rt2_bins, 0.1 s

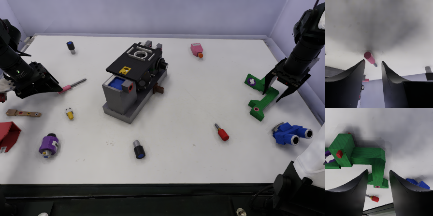R 346 -422 43, 7 -6 -100, -78 -63 -2, 43. L 396 316 30, 15 -18 -97, 80 60 1, 34. Camera -85 -25 483, 64 -4 -76, -3 -100 3

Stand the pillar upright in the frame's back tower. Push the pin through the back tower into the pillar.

0 128 128 127 128 128 128 131 128 128 128 128 128 128 157
